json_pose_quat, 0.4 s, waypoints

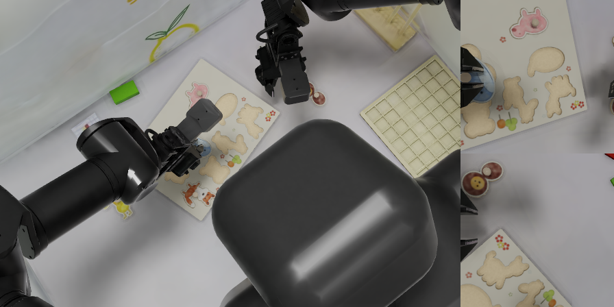R 317 -209 68, -28 13 -95, 42 91 1, 27. L 320 11 68, 4 -38 -93, -100 -10 0, 11. Camera 115 66 1236, 13 -9 -99, -59 -81 0
{"right": {"position": [0.317, -0.209, 0.068], "rotation": [0.152, -0.210, -0.965, -0.037], "gripper": 0.027}, "left": {"position": [0.320, 0.011, 0.068], "rotation": [0.129, 0.727, -0.659, 0.143], "gripper": 0.011}}

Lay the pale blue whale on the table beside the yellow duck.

{"right": {"position": [0.334, -0.181, 0.068], "rotation": [0.132, -0.396, -0.907, -0.062], "gripper": 0.028}, "left": {"position": [0.305, 0.055, 0.068], "rotation": [0.156, 0.566, -0.802, 0.110], "gripper": 0.000}}
